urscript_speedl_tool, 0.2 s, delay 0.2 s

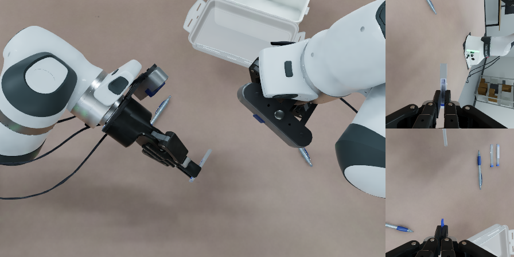R 134 618 360, -25 92 30, -75 -39 54, 3. L 6 654 231, 77 45 -45, 37 -89 -26, 10. Camera 799, 1 90 43, 100 -1 0

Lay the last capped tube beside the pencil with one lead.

speedl(in_tool([0.098, 0.011, 0.003, 0.01, 0.07, -0.07]), a=5) # right
rq_move(255) # right
speedl(in_tool([0.001, 0.002, 0.001, 0.02, 0.00, 0.02]), a=5) # left
rq_move(230) # left
